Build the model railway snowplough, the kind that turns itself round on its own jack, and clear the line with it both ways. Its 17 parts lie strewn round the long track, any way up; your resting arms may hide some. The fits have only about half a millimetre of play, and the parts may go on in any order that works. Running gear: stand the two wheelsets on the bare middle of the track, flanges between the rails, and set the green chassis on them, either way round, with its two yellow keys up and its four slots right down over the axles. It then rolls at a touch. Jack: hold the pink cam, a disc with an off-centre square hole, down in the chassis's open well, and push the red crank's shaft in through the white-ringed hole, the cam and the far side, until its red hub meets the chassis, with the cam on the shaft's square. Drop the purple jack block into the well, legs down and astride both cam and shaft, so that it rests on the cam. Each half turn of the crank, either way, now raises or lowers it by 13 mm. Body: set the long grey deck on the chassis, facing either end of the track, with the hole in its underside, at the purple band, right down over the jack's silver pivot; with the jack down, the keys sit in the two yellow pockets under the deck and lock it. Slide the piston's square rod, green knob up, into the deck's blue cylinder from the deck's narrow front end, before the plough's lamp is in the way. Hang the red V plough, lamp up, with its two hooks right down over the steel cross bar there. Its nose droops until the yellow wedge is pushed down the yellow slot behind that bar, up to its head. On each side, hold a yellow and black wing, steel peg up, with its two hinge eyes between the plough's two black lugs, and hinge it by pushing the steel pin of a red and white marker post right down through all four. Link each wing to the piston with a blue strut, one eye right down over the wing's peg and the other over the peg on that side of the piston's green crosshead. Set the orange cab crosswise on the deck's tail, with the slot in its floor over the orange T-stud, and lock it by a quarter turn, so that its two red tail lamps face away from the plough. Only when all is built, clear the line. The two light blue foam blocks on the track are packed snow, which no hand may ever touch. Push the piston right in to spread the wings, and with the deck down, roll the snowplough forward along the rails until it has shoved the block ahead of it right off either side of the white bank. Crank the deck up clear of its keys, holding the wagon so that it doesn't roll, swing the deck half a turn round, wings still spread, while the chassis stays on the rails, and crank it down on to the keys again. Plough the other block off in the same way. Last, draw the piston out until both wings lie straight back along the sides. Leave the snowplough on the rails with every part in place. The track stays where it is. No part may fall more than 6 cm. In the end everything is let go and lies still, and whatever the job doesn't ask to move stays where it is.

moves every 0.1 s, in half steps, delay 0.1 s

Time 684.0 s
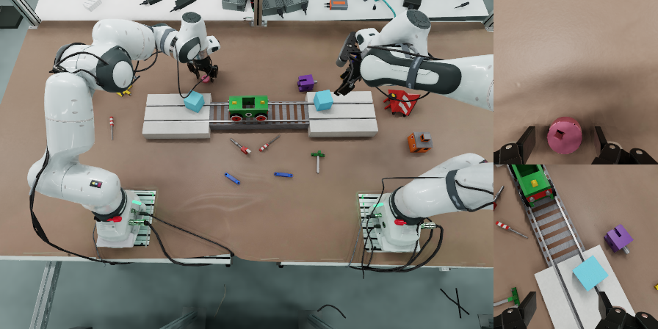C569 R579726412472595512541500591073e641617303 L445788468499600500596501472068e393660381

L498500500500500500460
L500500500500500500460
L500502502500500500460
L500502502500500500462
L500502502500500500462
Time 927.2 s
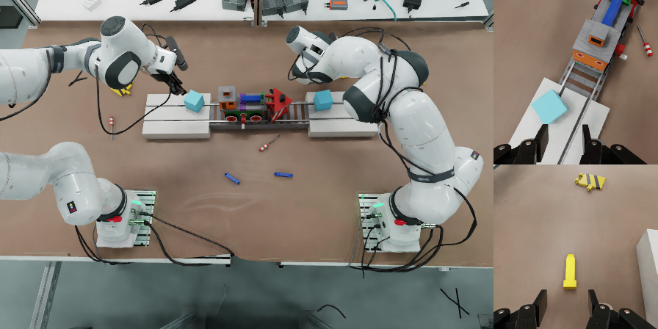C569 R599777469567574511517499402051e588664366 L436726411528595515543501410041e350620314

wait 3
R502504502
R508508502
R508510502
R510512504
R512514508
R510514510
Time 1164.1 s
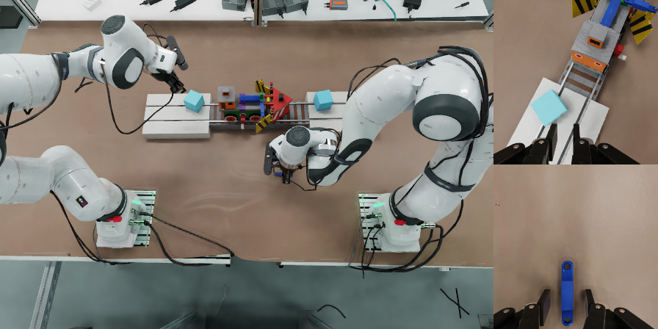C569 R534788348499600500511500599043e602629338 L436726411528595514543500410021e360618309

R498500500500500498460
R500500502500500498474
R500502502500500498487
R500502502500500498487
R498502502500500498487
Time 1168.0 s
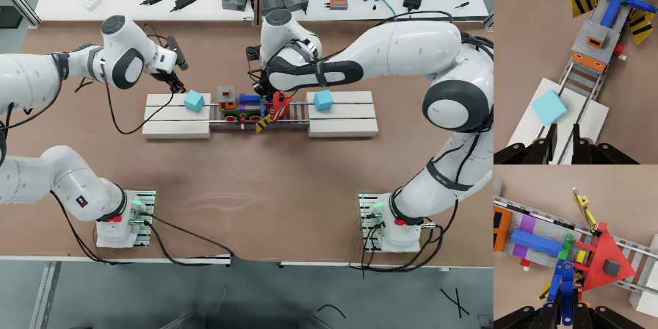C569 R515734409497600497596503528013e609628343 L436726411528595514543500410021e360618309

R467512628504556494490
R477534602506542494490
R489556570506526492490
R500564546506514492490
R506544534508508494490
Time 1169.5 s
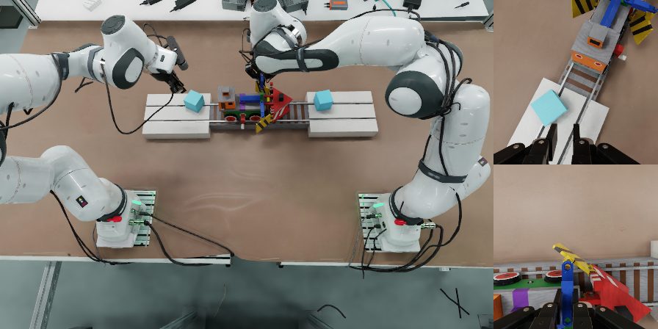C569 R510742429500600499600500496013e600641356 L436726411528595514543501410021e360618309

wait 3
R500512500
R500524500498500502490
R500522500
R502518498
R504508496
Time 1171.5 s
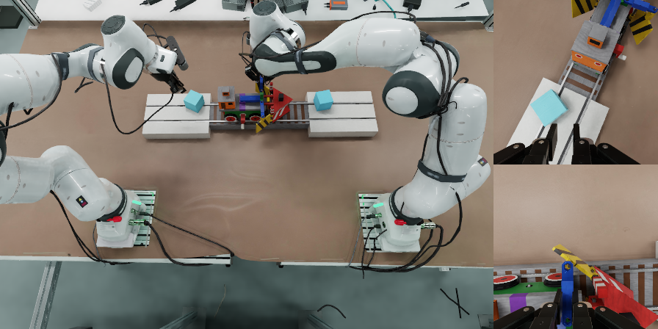C569 R509745429500600499600500496013e599642357 L436726411528595514543500410021e360618309

R502496498
hold
hold
R496500498
R496500498
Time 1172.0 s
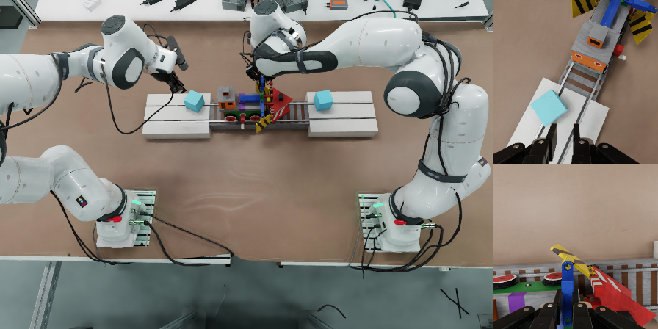C569 R510745429500600499600500496013e599642356 L436726411528595514543501410021e360618309

hold
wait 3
R498502500498498500490
hold
R498506500
R498508502
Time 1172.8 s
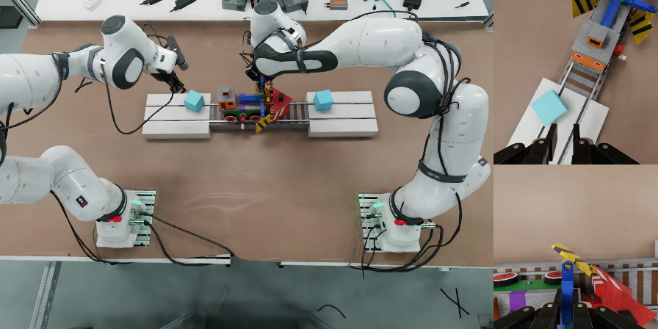C569 R510745429499600498600501497013e599642356 L436726411528595514543501410021e360618309

R498510500
R498512500
R498516500
R498518502
R498522502
R496524504
R496522504
R496520504
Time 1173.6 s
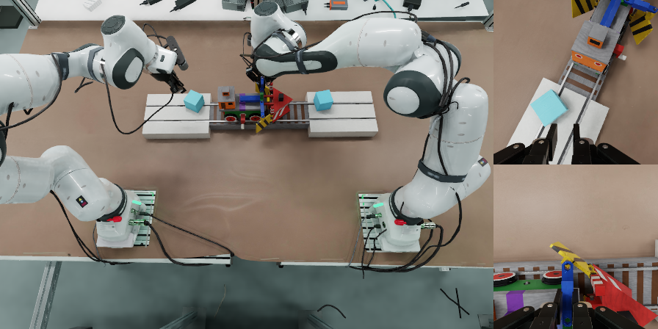C569 R510746428500600498600500497013e599642357 L436726411528595514543501410021e360618309

R496518504
R496516504
R496516504
R498516504
R498516504
R498516504
R498516504
R498514504
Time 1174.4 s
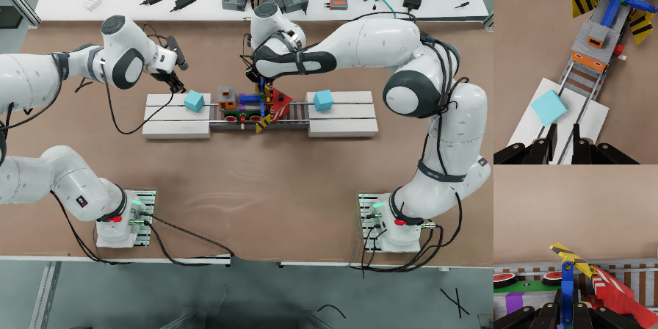C569 R510747428499600498600501497013e599642357 L436726411528595514543501410021e360618309

R498510502
R498504504
hold
hold
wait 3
R500498502500500500514
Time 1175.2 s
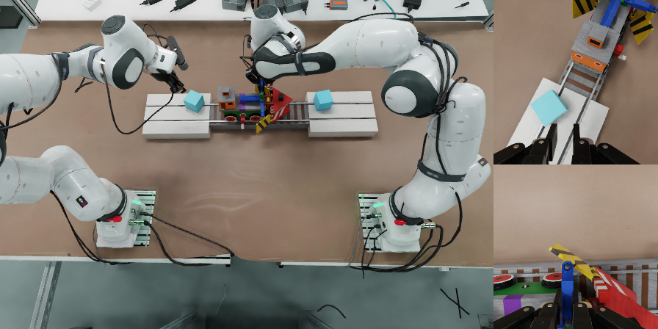C569 R510749428499600497600501497013e599643358 L436726411528595514543501410021e360618309

R500498502500500498508
R500498502500500498508
hold
hold
hold
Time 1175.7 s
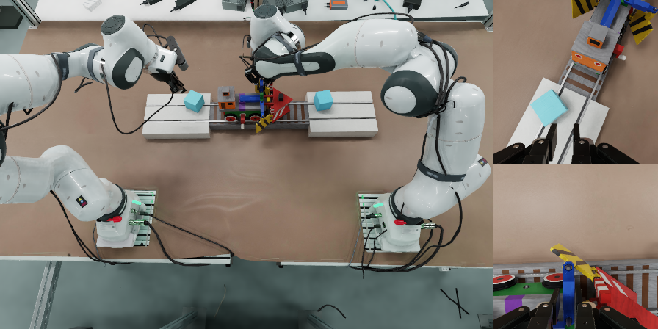C569 R509749429499600497600501497021e599643358 L436726411528595514543501410021e360618309

hold
hold
hold
hold
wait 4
R500484500500500500525
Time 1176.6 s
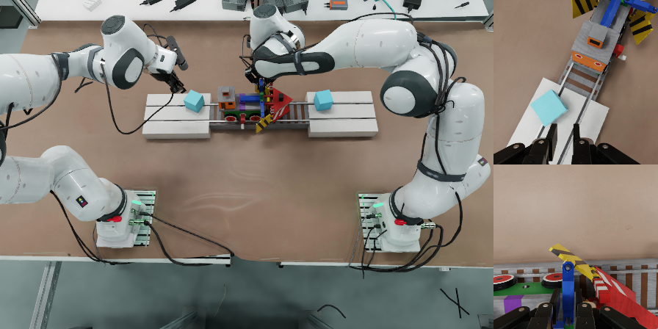C569 R510749429499600497600500497021e598643358 L436726411528595514543501410021e360618309

R502466502500500500525
R502448502500500500524
R502436500500500500511
R500428496
R498424490
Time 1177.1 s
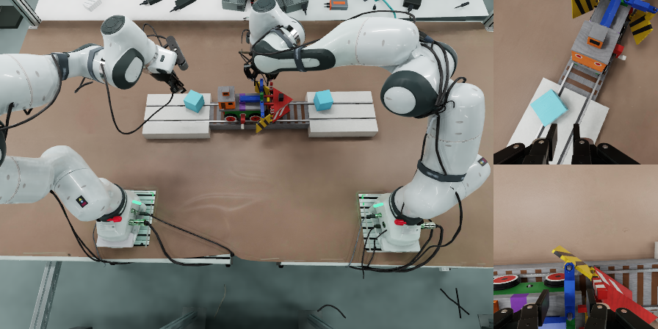C569 R509744430500600498600500496047e598643357 L436726411528595514543501410021e360618309

R472414478504498502500
R448408466506496502500
R408418447510494502500
R381432435514494502500
R367452433518496500500
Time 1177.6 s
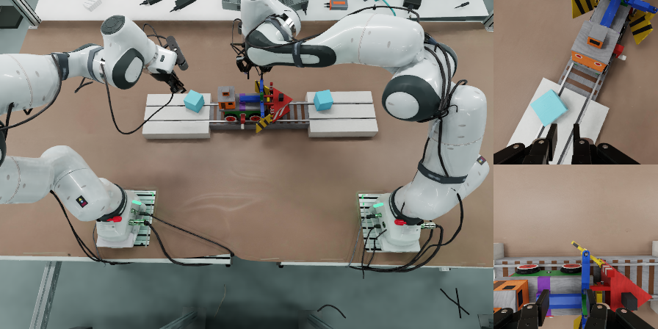C569 R501729426499600501600501500047e596642354 L436726411528595514543501410021e360618309

R363468439520496500500
R376494455518498500500
R392512471514500500500
R430536495508502500500
R460550512504504500500
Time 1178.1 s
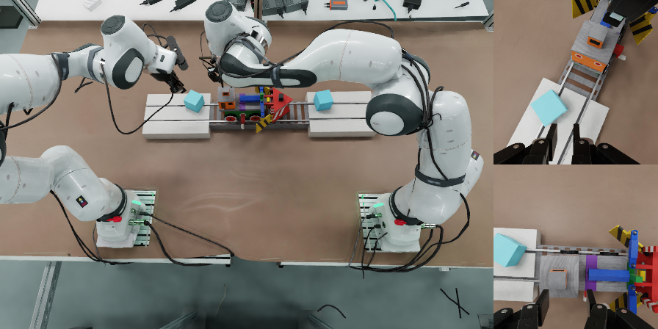C569 R478724413499599512600500506047e585647348 L436726411528595514543501410021e360618309

R484540520
R494522520502506502500
R494504514502506504500
R492494508504504504500
R492492506502504504500
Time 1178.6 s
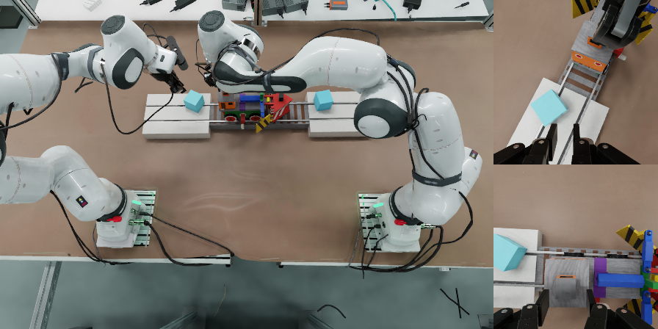C569 R476730414501599513600498505046e581652350 L436726411528595514543501410021e360618309

R494494504
R494496504
R494500502
hold
hold
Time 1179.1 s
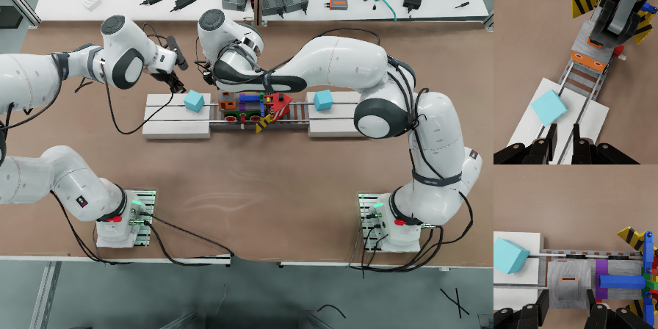C569 R475729415500599514600500504046e581652350 L436726411528595514543501410021e360618309

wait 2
R500514500
R500524502
R502534504
R504540506
R506538506
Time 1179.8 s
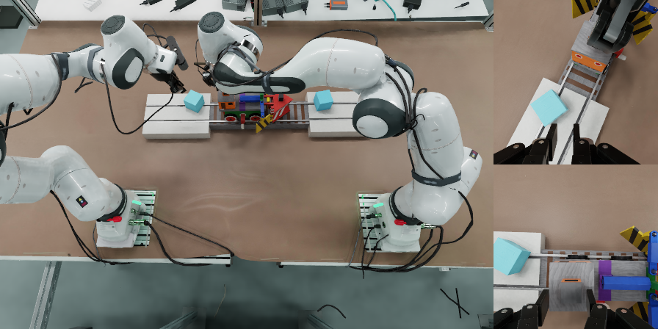C569 R474732415499599514600500504046e580653350 L436726411528595514543501410021e360618309

R508534506
R510520504
R510510502
R510502502
R510500500
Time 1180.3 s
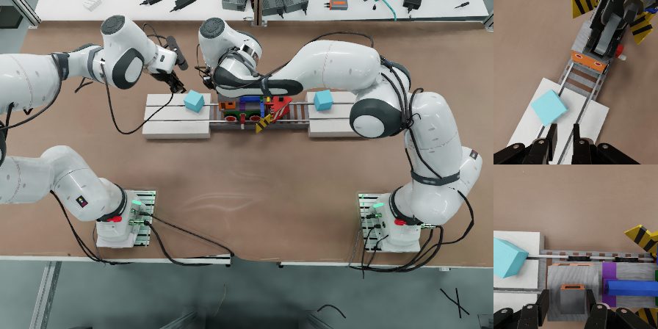C569 R473737416499599513600500504046e580655351 L436726411528595514543501410021e360618309

R510500500
R510500500
R510498500
R510496500
R508494500
R506494498
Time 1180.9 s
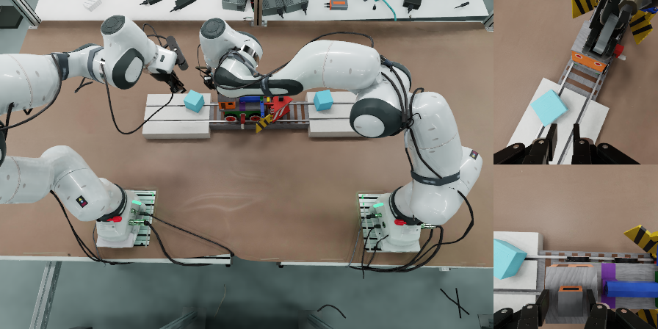C569 R474738416499599513600500503046e580655351 L436726411528595514543501410021e360618309

R504494498
hold
hold
hold
R498504500
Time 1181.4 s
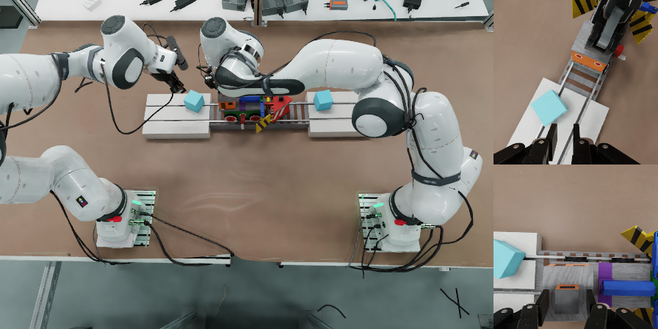C569 R475736416500599514600500504046e581653351 L436726411528595514543501410021e360618309

R498502500
R496502500
R496502498
R496502498
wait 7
R498502500500500500483
R498502502500500500483
R498502502500500500484
hold
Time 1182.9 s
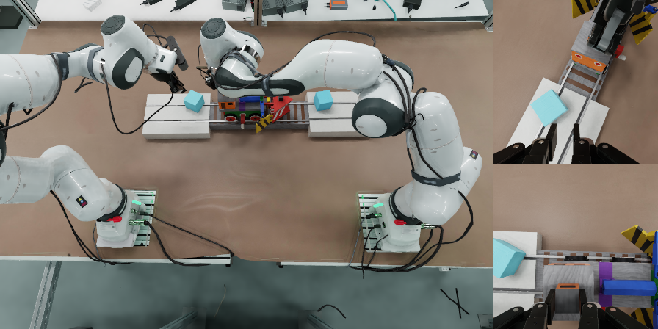C569 R475737416500599514600500504030e581653351 L436726411528595514543500410021e360618309

hold
hold
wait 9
R518500500
R536500498
R558500499
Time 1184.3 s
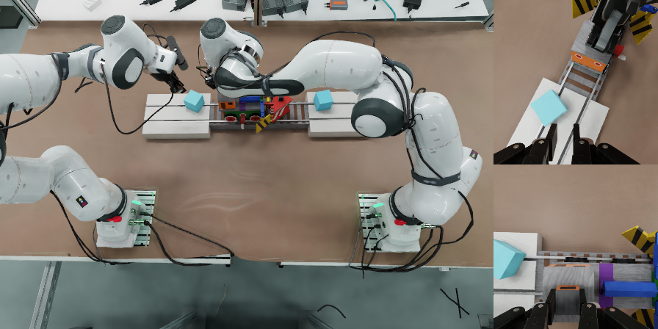C569 R475737416500599514600500503029e581653351 L436726411528595514543500410021e360618309

R578500495
R598496491
R612494487
R620494485
R622494483
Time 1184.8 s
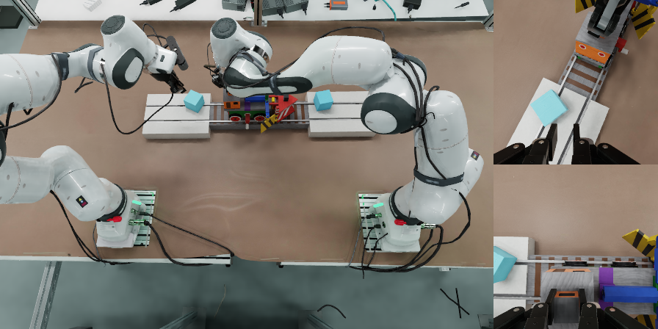C569 R482738418498599515600501502029e586647350 L436726411528595514543500410021e360618309

R622494483
R620494481
R618496481
R618496481
R616496479
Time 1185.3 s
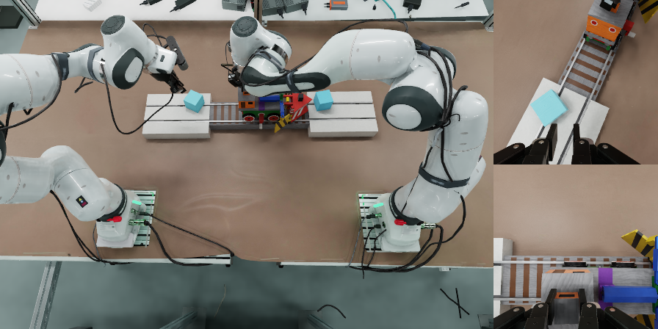C569 R496738419499599514600501502029e595638347 L436726411528595514543500410021e360618309

R616496479
R614496479
R614496477
R614496477
R614496477
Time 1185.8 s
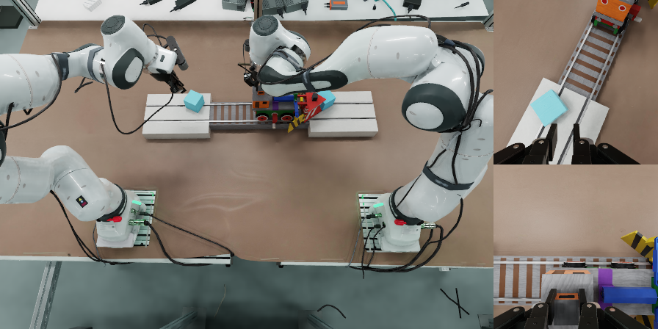C569 R510738419499599514600501502029e603631343 L436726411528595514543500410021e360618309

R614496477
R612498477
R612498477
R612498475
R612498475
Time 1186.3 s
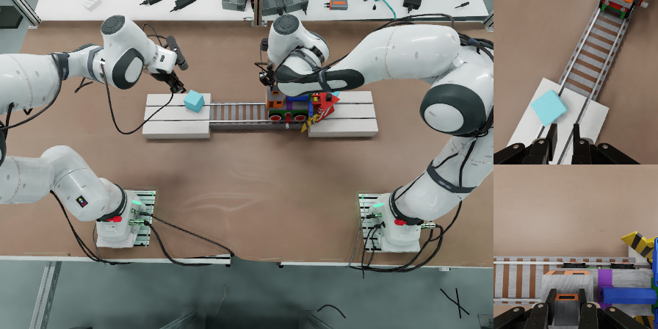C569 R524737420499599514600500502029e610626339 L436726411528595514543500410021e360618309

R612498475
R612498475
R610498475
R610498475
R608500473
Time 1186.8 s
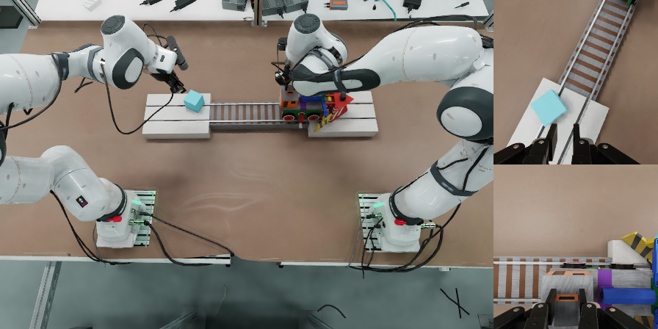C569 R538737420500599514600500502029e616622334 L436726411528595514543500410021e360618309

R608500473
R608500473
R608500473
R608500473
R606500473
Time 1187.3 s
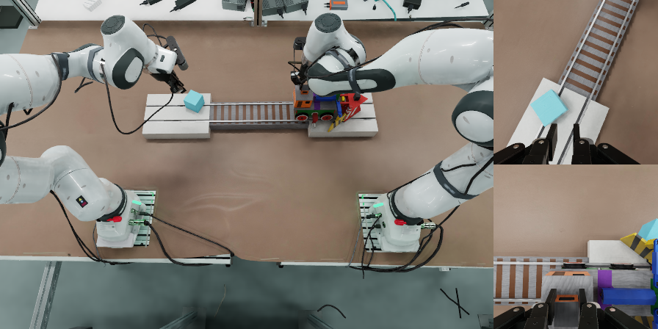C569 R552737420500599514600500502029e622620328 L436726411528595514543500410021e360618309

R606500471
R594500471
R584500471
R562500471
R542500470
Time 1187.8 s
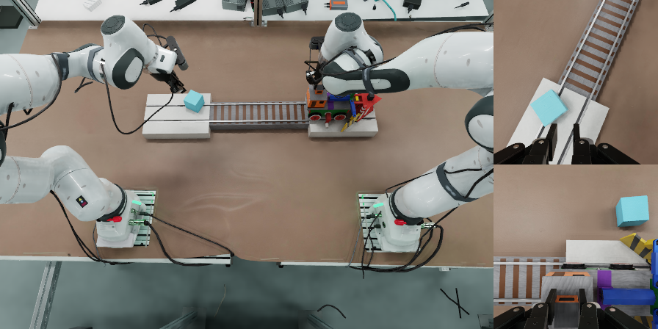C569 R566737420500599514600500502029e626618324 L436726411528595514543500410021e360618309

R528500470
R522500472
R520500474
R518502478
R514504482
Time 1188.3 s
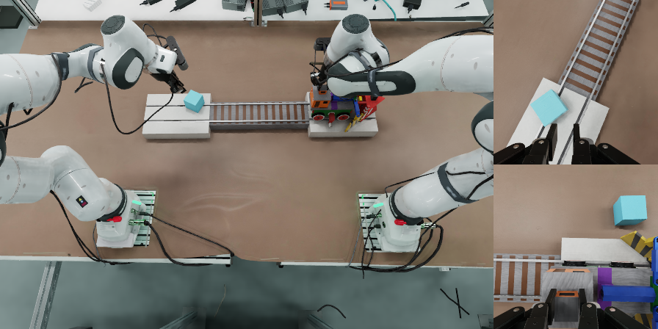C569 R569737418499599514600501503029e628617321 L436726411528595514543500410021e360618309

R508504490
R502504496
R496504502
R496502504
R496502506
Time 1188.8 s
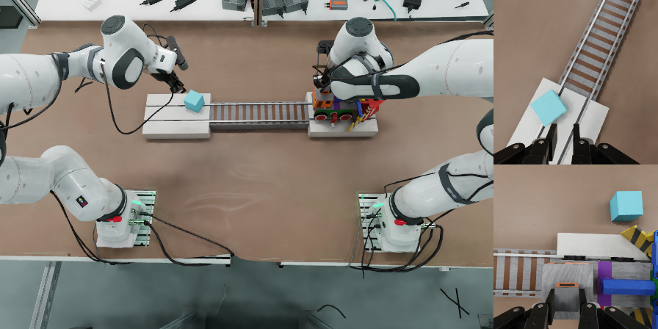C569 R571737416499599514600500504029e629617318 L436726411528595514543500410021e360618309

R496502506
R496502506
R496502506
R496502506
R496502506
R496502506
R496502506
R496502504
R498502504
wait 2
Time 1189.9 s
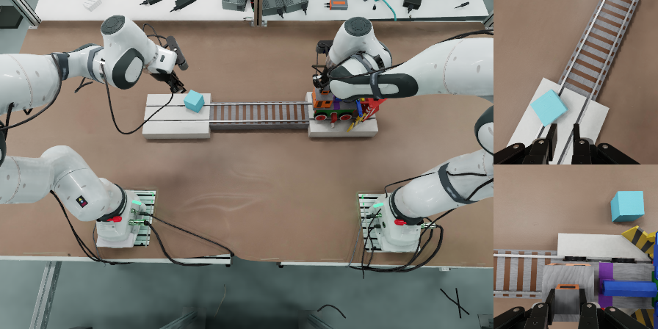C569 R570738417499599514600500504029e629617319 L436726411528595514543500410021e360618309

hold
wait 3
R482498498
R464498498
R430498497
R398500497
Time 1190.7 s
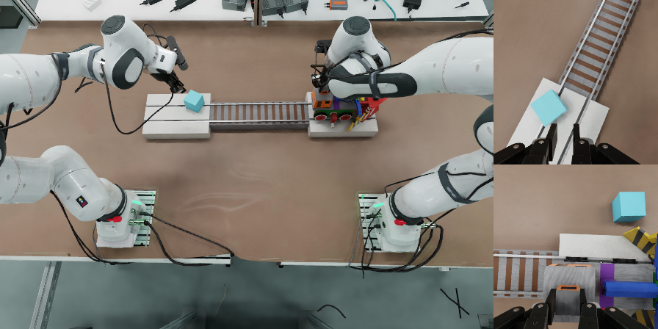C569 R569737417500599513600500505029e628617320 L436726411528595514543500410021e360618309

R372500499
R356502499
R352504501
R354506503
R360508507
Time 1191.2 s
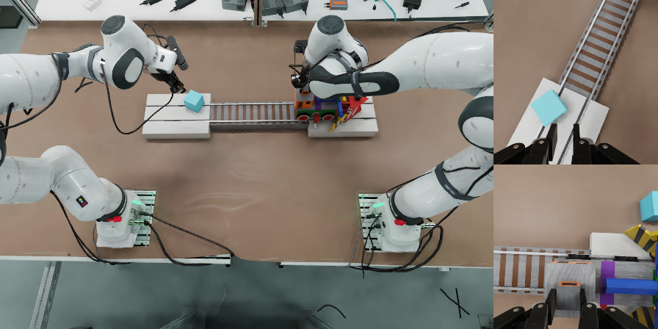C569 R548736415498599512600501505029e622619327 L436726411528595514543500410021e360618309

R364508509504504496500
R366510511504504496500
R364508513504504496500
R362508513506502496500
R362508513506502498500
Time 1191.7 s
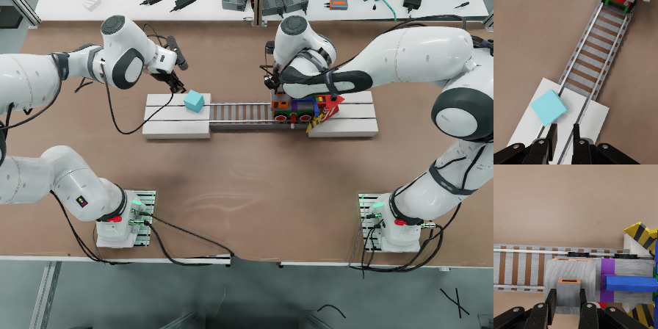C569 R524736415498599511600501505029e611625336 L436726411528595514543500410021e360618309

R362508513506504498500
R366508513506504498500
R380508515506504496500
R392510515506504498500
R414508515506504498500
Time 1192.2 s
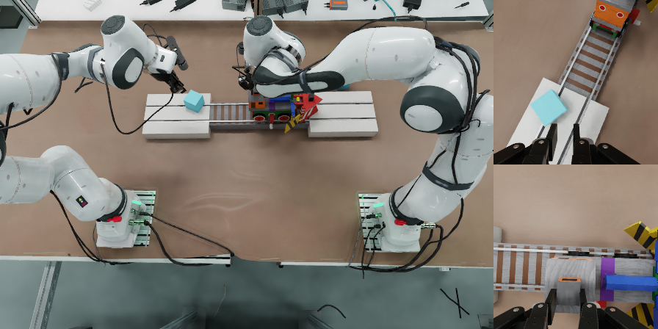C569 R502736414498599511600501505029e600633344 L436726411528595514543500410021e360618309

R432508517508504498500
R458506518508504496500
R476504516508504496500
R488502514508504496500
R494500514510504496500
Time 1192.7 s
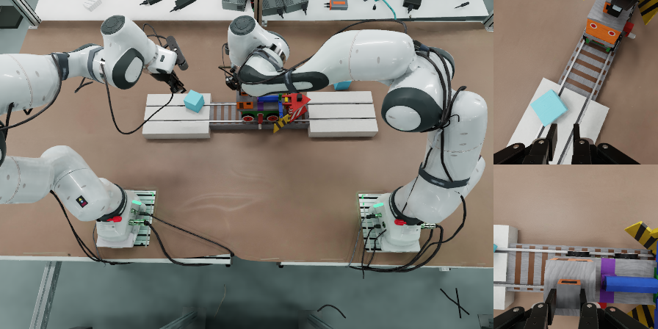C569 R493737415498600510600501505029e593639347 L436726411528595514543500410021e360618309

R494500512510504496500
R496500512510504496500
R494502508508502498500
R496502506
R496504506
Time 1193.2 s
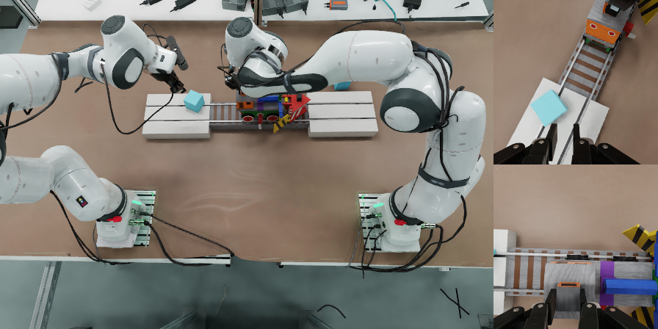C569 R492737415500599513600500504029e593639347 L436726411528595514543500410021e360618309

R498502506
R498502504
R498502502
hold
hold
